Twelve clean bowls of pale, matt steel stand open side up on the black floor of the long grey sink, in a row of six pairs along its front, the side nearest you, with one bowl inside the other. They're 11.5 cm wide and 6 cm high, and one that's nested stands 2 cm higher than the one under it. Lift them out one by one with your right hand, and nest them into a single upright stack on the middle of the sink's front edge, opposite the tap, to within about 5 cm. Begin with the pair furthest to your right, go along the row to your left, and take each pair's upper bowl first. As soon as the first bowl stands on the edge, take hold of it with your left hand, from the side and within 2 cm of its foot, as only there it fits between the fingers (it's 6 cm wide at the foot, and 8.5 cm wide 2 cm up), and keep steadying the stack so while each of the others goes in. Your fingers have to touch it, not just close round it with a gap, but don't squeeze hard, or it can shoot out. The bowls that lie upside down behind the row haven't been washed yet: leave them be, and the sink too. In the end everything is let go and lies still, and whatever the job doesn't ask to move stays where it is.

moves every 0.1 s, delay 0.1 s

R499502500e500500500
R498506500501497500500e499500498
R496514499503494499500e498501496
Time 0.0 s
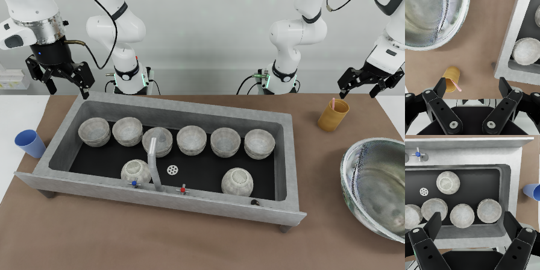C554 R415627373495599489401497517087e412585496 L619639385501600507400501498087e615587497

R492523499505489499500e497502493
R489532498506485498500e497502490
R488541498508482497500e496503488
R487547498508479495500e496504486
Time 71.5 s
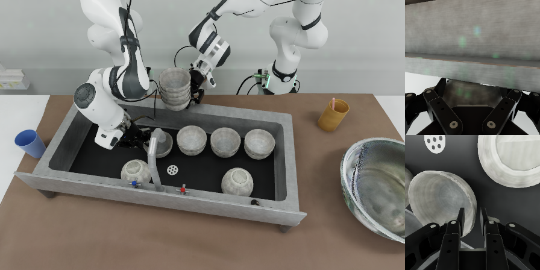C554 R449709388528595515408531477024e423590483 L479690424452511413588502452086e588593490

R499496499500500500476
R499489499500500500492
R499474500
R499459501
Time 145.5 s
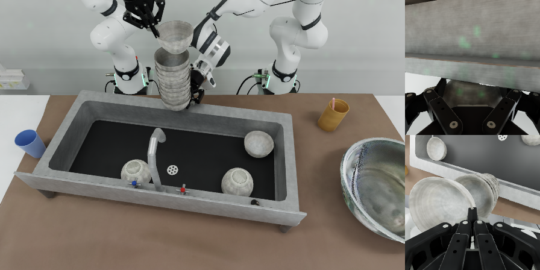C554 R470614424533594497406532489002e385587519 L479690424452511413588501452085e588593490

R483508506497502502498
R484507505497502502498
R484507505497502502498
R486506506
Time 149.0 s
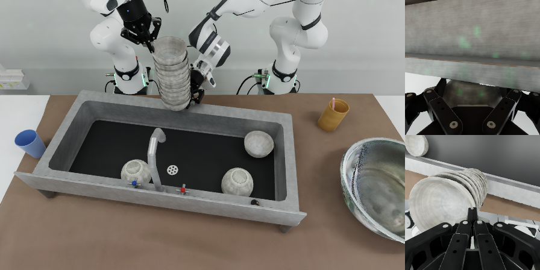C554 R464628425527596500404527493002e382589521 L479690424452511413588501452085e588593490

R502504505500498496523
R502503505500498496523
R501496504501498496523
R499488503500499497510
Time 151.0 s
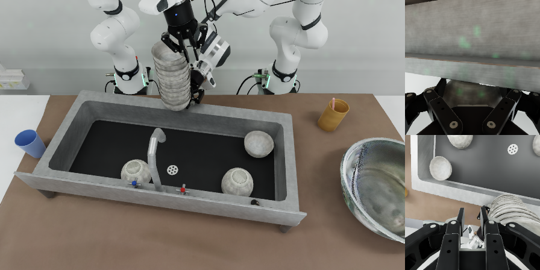C554 R497626411525596489403525498026e406583508 L479690424452511413588501452085e588593490

R533519490498505502500
R532523490498505502500
R531526490497505503500
R534529489497505503500
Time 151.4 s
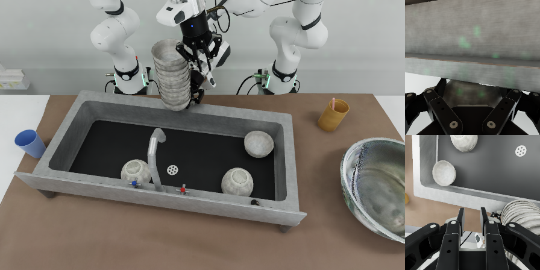C554 R507633408524596486403524501026e413584505 L479690424452511413588501452085e588593490

R527525492497504503500
R527529492496504503500
R526531491496505503500
R528535492496505504500
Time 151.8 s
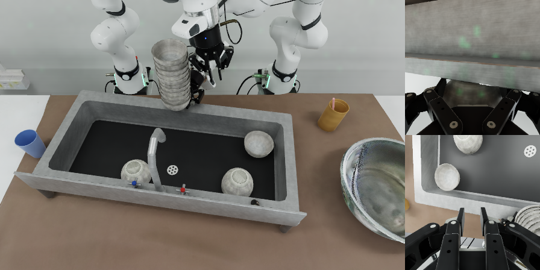C554 R516641406523596484403524504026e419584502 L479690424452511413588501452085e588593490

R522529494496504504500
R523532494496504504500
R523534493496504503500
R525538493495505503500
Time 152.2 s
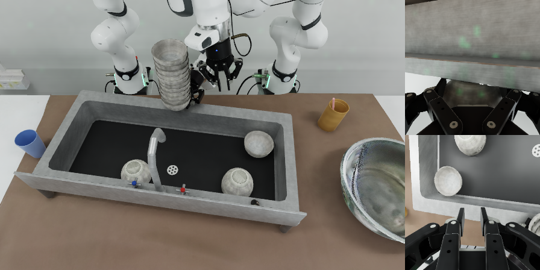C554 R523650405521596482403522506026e424585499 L479690424452511413588501452085e588593490

R520531495496504503500
R521534495496504503500
R521535495496503503500
R523539494495504503500
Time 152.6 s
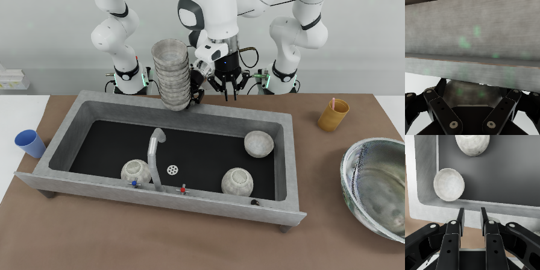C554 R529660403519596479403521509026e430587497 L479690424452511413588501452085e588593490

R519532495496503503500
R519535495496503503500
R520536495496503503500
R521540493496503503500
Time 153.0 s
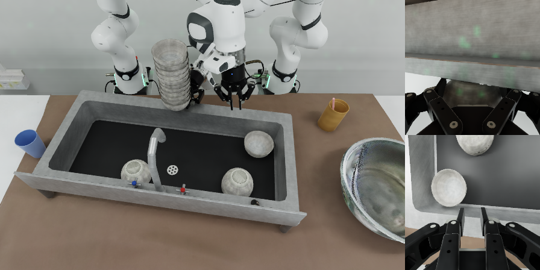C554 R534670402517596477403520511026e436589494 L479690424452511413588501452085e588593490

R518533495496503503500
R518535494496503503500
R518537492496503502500
R519538491496503502500
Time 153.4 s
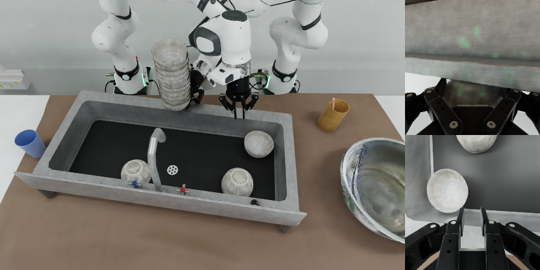C554 R539681401515596475403519513026e442592492 L479690424452511413588501452085e588593490

R516531492496502502500
R514529491497502502500
R513524491497501502500
R512520491497501502500
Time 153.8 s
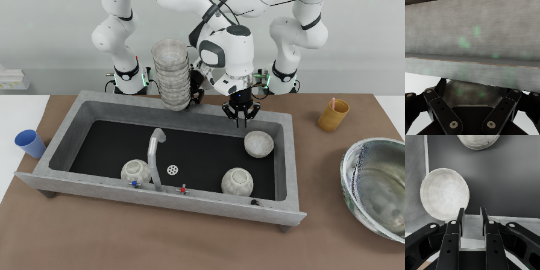C554 R542692399514596474403518514026e447596490 L479690424452511413588501452085e588593490

R512518491497501501500
R511516492497501501500
R510510493497501501500
R508509494498501501500
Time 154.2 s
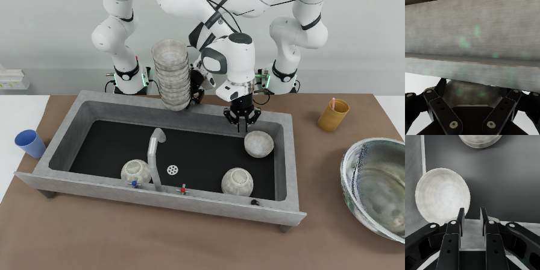C554 R543697398514595473403518514026e450598488 L479690424452511413588501452085e588593490

R508507493
R508508493
R508510493
R508511492
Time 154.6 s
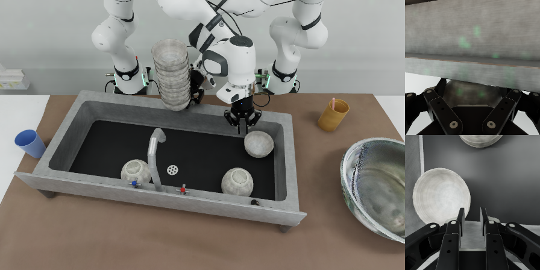C554 R544699398513595473402517514026e451599488 L479690424452511413588501452085e588593490

R508509493
R507506494
R507503495
R507502495
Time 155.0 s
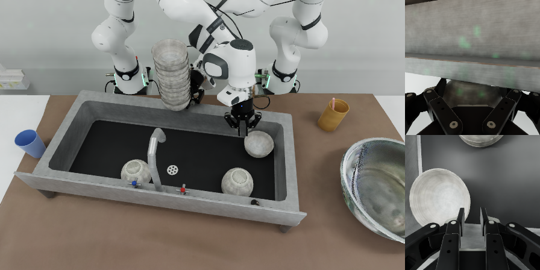C554 R544701397513595473402517513026e452600487 L479690424452511413588501452085e588593490

R507501495
R506501496
R505502496
R504502497
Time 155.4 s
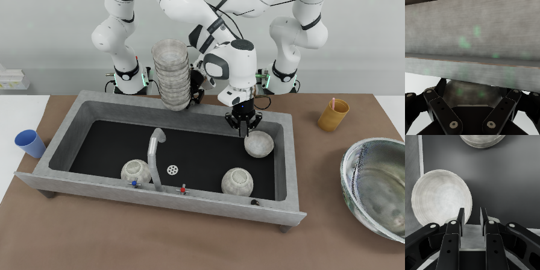C554 R545701396513595472403517514026e453600487 L479690424452511413588501452085e588593490

R502501498
hold
hold
hold
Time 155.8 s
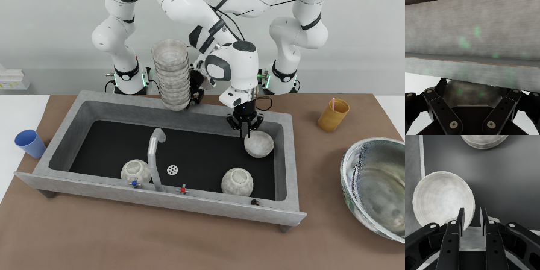C554 R546702395513595472403517514026e454601486 L479690424452511413588501452085e588593490

R499499501
R499499502
R499499502
R499499502
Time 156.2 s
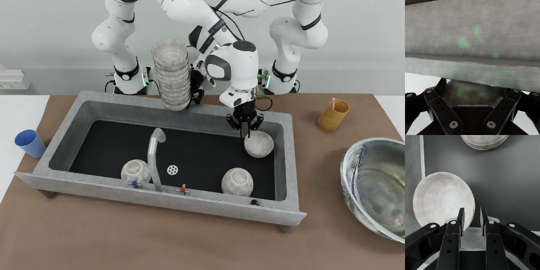C554 R546702395513595471403517514026e454601486 L479690424452511413588501452085e588593490

R499499502
R499499502
R500510499
R501521496
R502525494
R503527493
R502520493
R502512494
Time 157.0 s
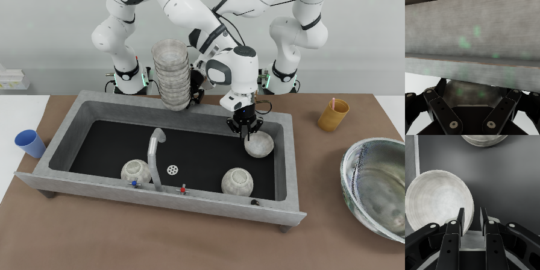C554 R546707395512595471402516514026e456603485 L479690424452511413588501452085e588593490

R501505495
R501501495
R502501495
R502501496
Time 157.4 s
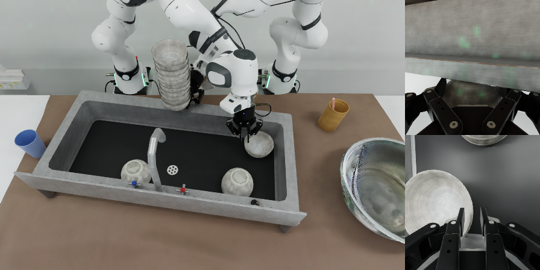C554 R546709394512595471402516514026e457604485 L479690424452511413588501452085e588593490

R502501498500501499474
R503501500500500499474
R502499501501500499476
R502496501501500500492
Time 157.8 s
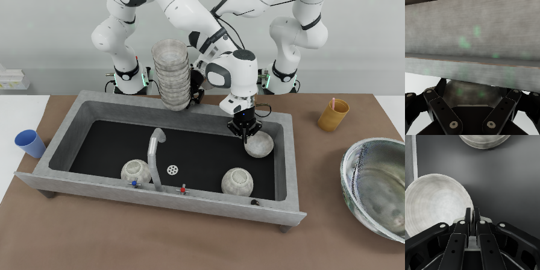C554 R546709393512595470402517514006e457604484 L479690424452511413588501452085e588593490

R499486502
R497476502
R492463502
R488452503
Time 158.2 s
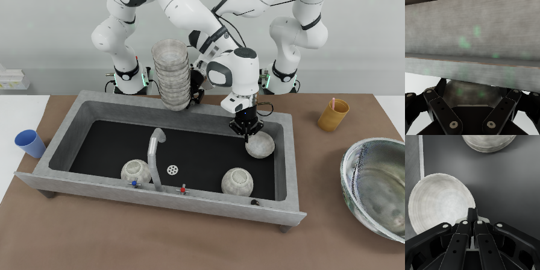C554 R548706392513595470403518514002e456604484 L479690424452511413588501452085e588593490

R481440505
R476432508501499500497
R469426510
R465423512501498500497
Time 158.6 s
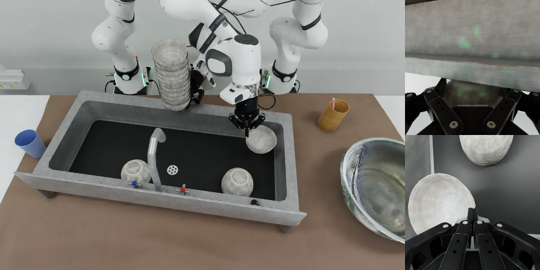C554 R545691390513594470403518516002e452600486 L479690424452511413588501452085e588593490

R461423515501498500497
R459425517
R457428520501497500497
R455430522
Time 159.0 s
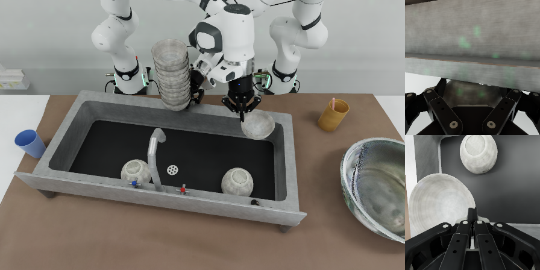C554 R537668390515594470404521517002e442593491 L479690424452511413588501452085e588593490

R453432525500497500497
R452433527
R451435531499497500497
R450437534
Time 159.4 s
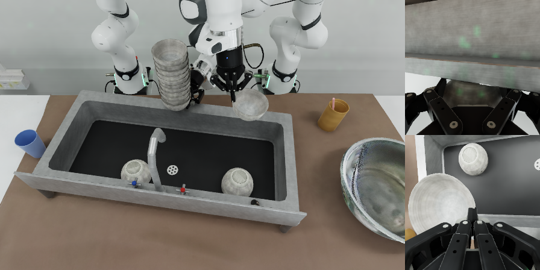C554 R527647394517594470404523517002e431588496 L479690424452511413588501452085e588593490

R447440537499497500497
R445443539499498500497
R443447541499498499497
R441451543
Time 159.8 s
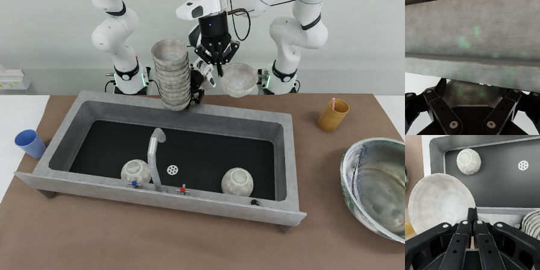C554 R516628401519593470405525516002e418584502 L479690424452511413588501452085e588593490

R438457545499498499497
R435461547
R437471543499498499497
R439480540
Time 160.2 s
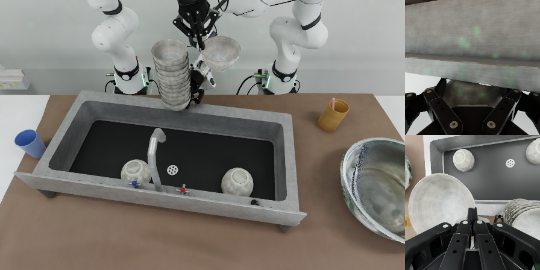C554 R501612411522593470405528516002e405583509 L479690424452511413588501452085e588593490

R442487535
R455496527
R456501525498498501497
R453504525
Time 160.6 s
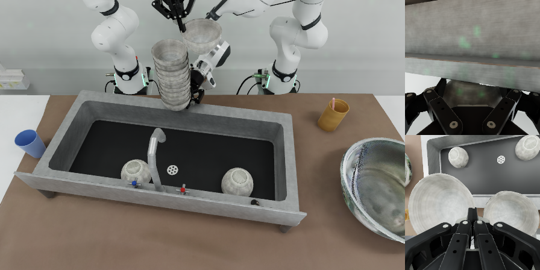C554 R489605419524592471406530516002e393585516 L479690424452511413588501452085e588593490

R449505526
R454505523498498501497
R457507522498498501497
R461511520497498501497
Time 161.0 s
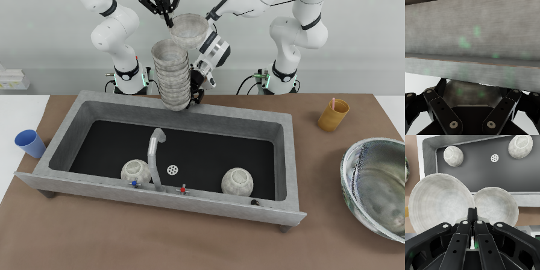C554 R480604423525592471406531516002e386587520 L479690424452511413588501452085e588593490

R463514518497498502497
R466514517497498502497
R469513516498498502497
R476510513498499502497
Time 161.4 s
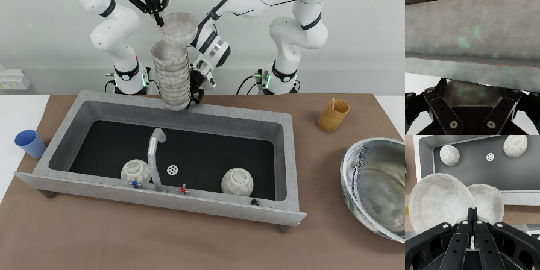C554 R473606426526592471406532516002e380590524 L479690424452511413588501452085e588593490

R478511511497499502497
R480513510497499502497
R480514510497498502497
R480514510497498502497
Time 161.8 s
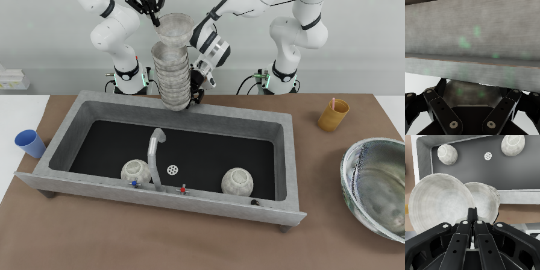C554 R470607427526592471407532516002e378591526 L479690424452511413588501452085e588593490

R480514509497498501497
R482512508497498501497
R484510507497498501497
R486508506496498501497
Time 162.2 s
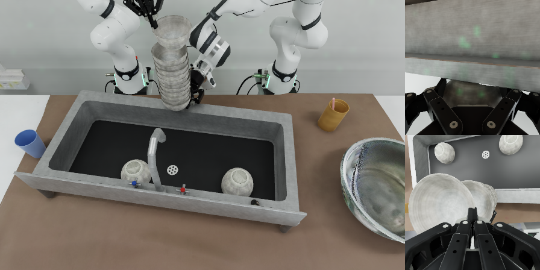C554 R468609428526592472406531516002e376592527 L479690424452511413588501452085e588593490

R487507505496498501497
R487506505496498501497
R487506505497499501497
R489505506497499501497
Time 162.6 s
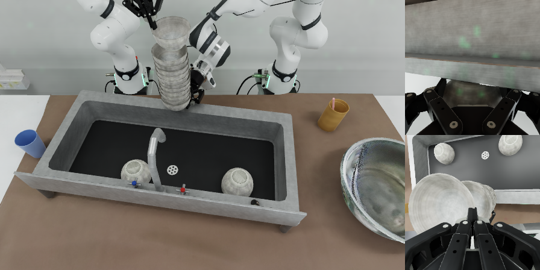C554 R467610428525592471406531516002e375592528 L479690424452511413588501452085e588593490

R492504506
R496502504
R499501501
hold
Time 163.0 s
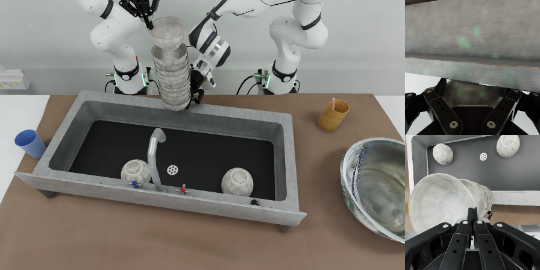C554 R465611430525592469406531514002e373594530 L479690424452511413588501452085e588593490

R501500497
R502500497
R501499497
R501499497
R501499497
R502499497
R502499497
R502499497
R501510499501500502497
R501521501
R501531502500500503497
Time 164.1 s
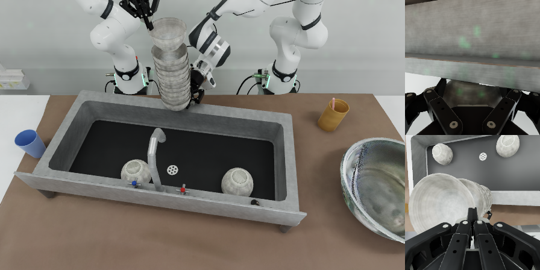C554 R465612430525592469406530514002e372595531 L479690424452511413588501452085e588593490

R500537503
R499532504
R498524505
R497513507
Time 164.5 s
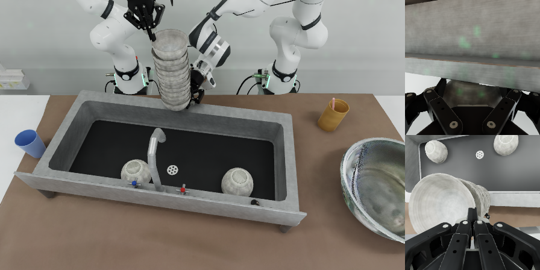C554 R466621429522593470405527514002e373594531 L479690424452511413588501452085e588593490

R497506507
R497502508
R497501508
R496500508499500499523
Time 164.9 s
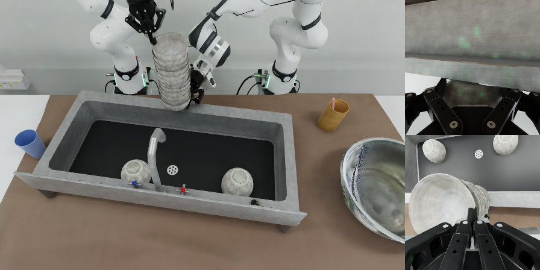C554 R466624428522593470405527515002e373594532 L479690424452511413588501452085e588593490

R496500508499500499523
R495495510499500499523
R494492510499500499510
R491482512
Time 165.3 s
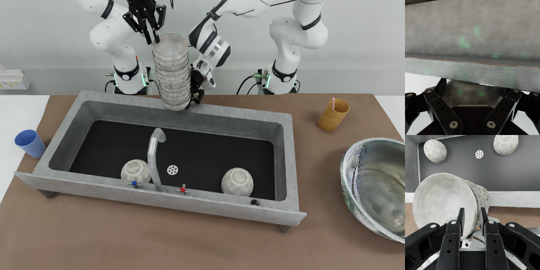C554 R465622429522592469405528514026e372595533 L479690424452511413588501452085e588593490

R488475514
R479464517
R471454520
R463449521
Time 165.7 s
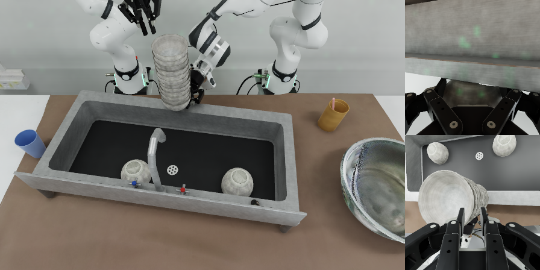C554 R462615433523592467405529514026e370597535 L479690424452511413588501452085e588593490

R457449522
R459456521503499500540
R464463519503499500540
R475475514503499500540
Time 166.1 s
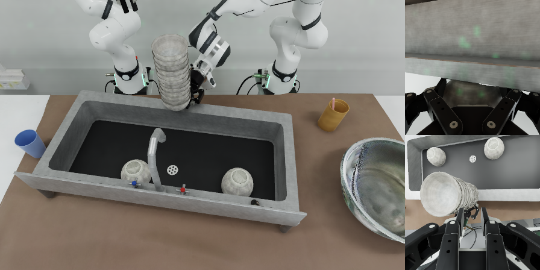C554 R449601439522591466405529514034e368599538 L479690424452511413588501452085e588593490

R485484510503499500540
R494492506504498501535
R499497504504498501522
R501499502504498501510
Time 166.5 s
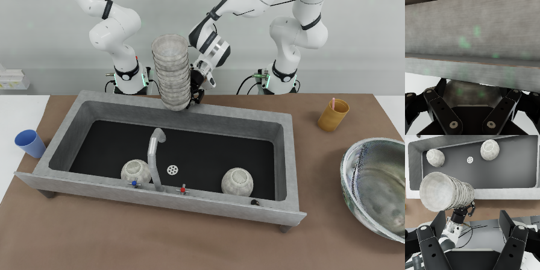C554 R444596441523591466405529514082e367600540 L479690424452511413588501452085e588593490

R502499502504499500500
R502499502504499500500
R502499502504499500500
R502498501503499500500
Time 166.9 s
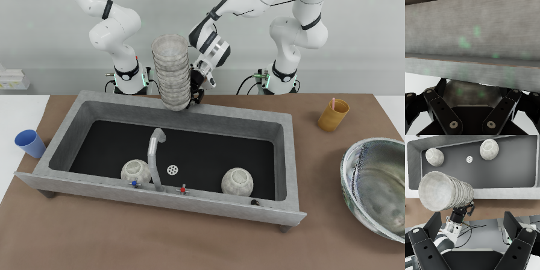C554 R443596441522591466405528514087e368600540 L479690424452511413588501452085e588593490

R504498500503499500500
R504499499
R504499497
R503500497
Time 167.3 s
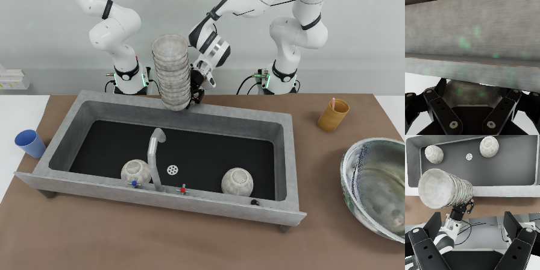C554 R443596442523592468405528514087e368600539 L479690424452511413588501452085e588593490

R501500498
hold
hold
R498500502
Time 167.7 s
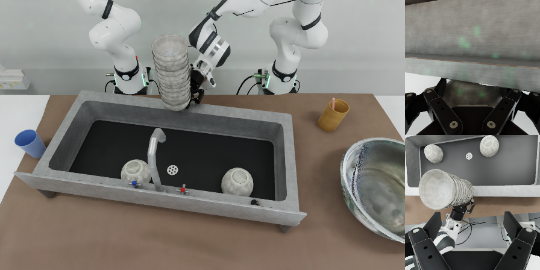C554 R444596441522593469405527514087e369599538 L479690424452511413588501452085e588593490

R499500502
R499501502
R499501502
L500501500500500500514
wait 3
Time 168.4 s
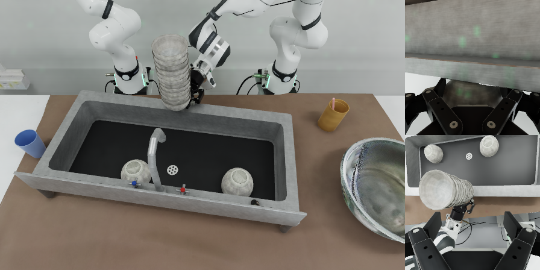C554 R444596441522593469405528514087e369599538 L479690424452511413588501452087e588593490

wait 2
L503500501
L505500502
L509500508
L514499514
R500502501 L515499516
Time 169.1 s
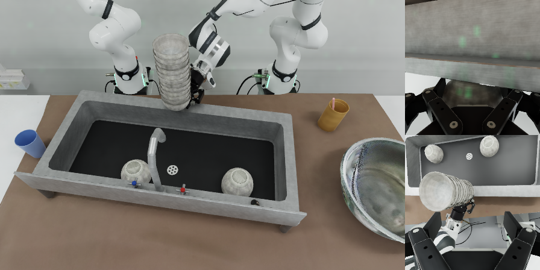C554 R444595442522592469405528514087e369599538 L479690424452511413588501452087e588593490

L516498518
L516497518
L517497518
L517495518
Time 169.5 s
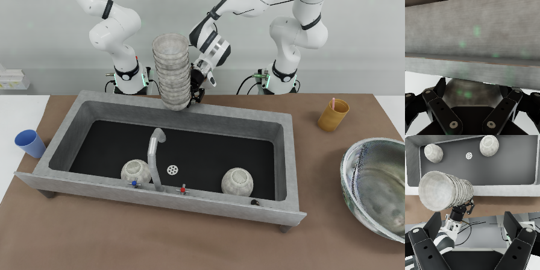C554 R444596442522592469405528514087e369599539 L479690426452510413588501452087e588593491

L517494517
L518492516
L519491515
L521489517
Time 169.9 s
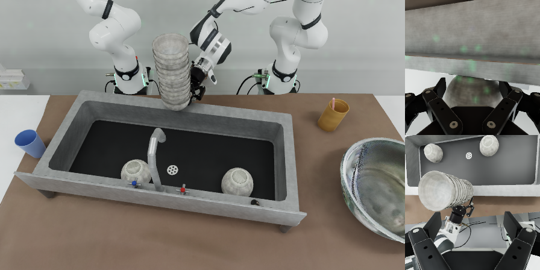C554 R444596442522593469405528514087e369599539 L480690430451511413587501451087e589592494

L523487519
L525485523
L527484525
L526483523
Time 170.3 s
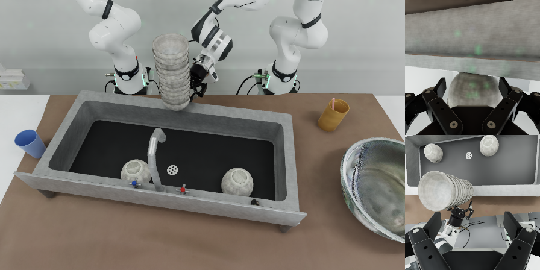C554 R444596442522593469405528514087e369599539 L482691435452513414587501451087e590590498

L524476517496499502500
L521472512495498502500
L519471508495498502500
L517472507495498502500
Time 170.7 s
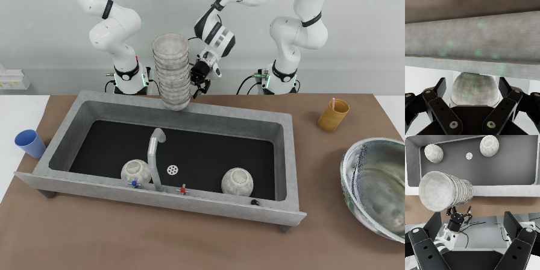C554 R444596442522592469405528514087e369599539 L486692441452516414587502451087e591589503

L516473506495499503500
L517474506495499503500
L517475506495498502500
L516475504495498502500
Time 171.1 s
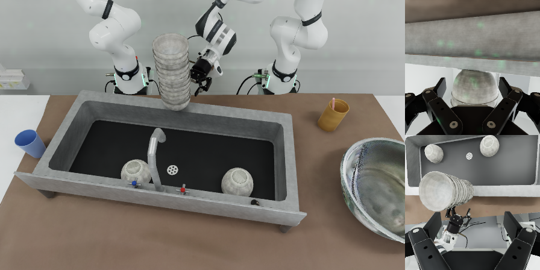C554 R444596442522592469405528514087e369599539 L487692443451516414587502451087e593588506

L514474502495498502500
L512474500495499502500
L512475498495499502500
L512476498495499502500
